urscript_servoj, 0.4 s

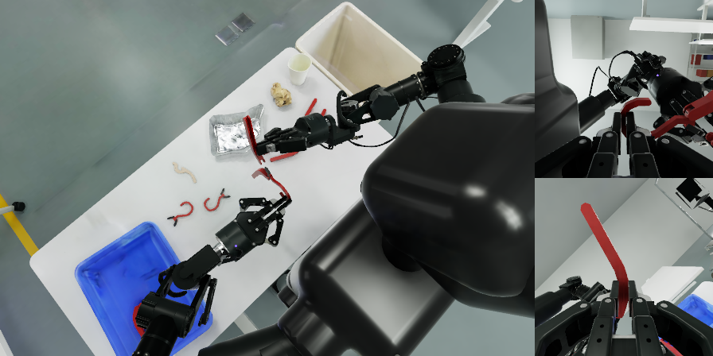R joints 50 -38 5 100 114 20 -40, 312 8 428, 27 93 26, 70 0 -71, 13. L joints -55 58 0 -116 112 28 -35, 192 43 394, -6 -99 -9, 100 -6 -3, 8. Camera 112 169 1121, 19 -18 -96, -67 -74 0
servoj([0.8662, -0.6594, 0.0859, 1.7424, 1.9836, 0.3426, -0.6967]) # right
rq_move(216) # right
servoj([-0.9634, 1.0115, 0.0066, -2.0300, 1.9626, 0.4967, -0.6055]) # left
rq_move(232) # left

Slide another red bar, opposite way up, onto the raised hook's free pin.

servoj([0.8604, -0.6650, 0.0772, 1.7626, 1.9608, 0.3583, -0.6778]) # right
rq_move(255) # right
servoj([-0.9625, 1.0114, 0.0052, -2.0296, 1.9629, 0.4955, -0.6064]) # left
rq_move(255) # left
